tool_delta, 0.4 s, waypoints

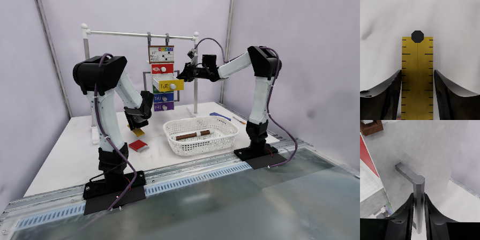R -9 170 1000, -89 -1 45, 45 0 89, 12. L -240 396 809, -53 49 70, 78 -4 62, 43. Camera 456, 0 40 91, 100 0 0

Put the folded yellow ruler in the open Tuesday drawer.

R500500500500500500488 L555468492469518501457
